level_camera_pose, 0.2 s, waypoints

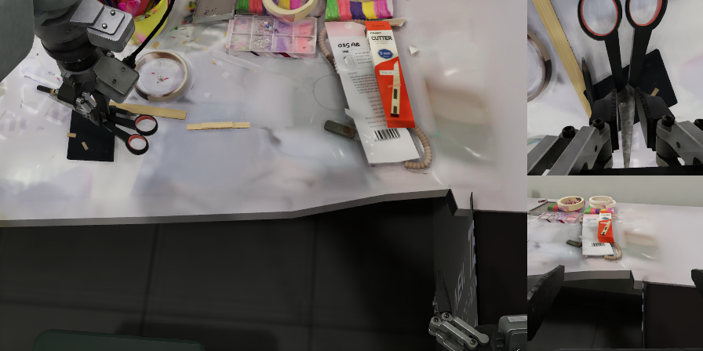R 250 826 292, -5 28 96, 100 -1 5, 100. L -229 921 552, 0 100 0, -41 0 -91, 15. Camera 972, 0 90 45, 100 0 0
R562707323495528596600499505100 L443730388500600500459500409015

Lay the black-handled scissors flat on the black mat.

L439733389499600500464500407000
